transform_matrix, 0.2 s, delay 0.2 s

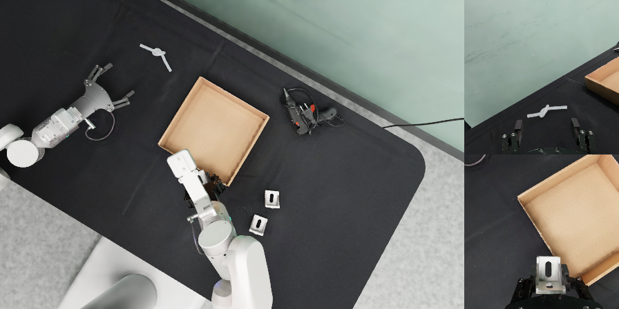R 472 -58 90, 25 43 -87, 86 -51 0, 35. L 577 232 82, 94 -30 -13, -33 -88 -35, 70. Camera 512 -116 889, 6 4 -100, 51 -86 0
right matrix: 0.448 0.857 0.254 0.472 0.743 -0.515 0.427 -0.058 0.497 -0.002 -0.868 0.090; gripper: 0.035
left matrix: 0.009 -0.328 0.945 0.577 -0.372 -0.878 -0.302 0.232 0.928 -0.349 -0.130 0.082; gripper: 0.070

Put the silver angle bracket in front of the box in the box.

right matrix: 0.661 0.652 0.371 0.534 0.564 -0.758 0.328 -0.049 0.495 -0.008 -0.869 0.090; gripper: 0.000
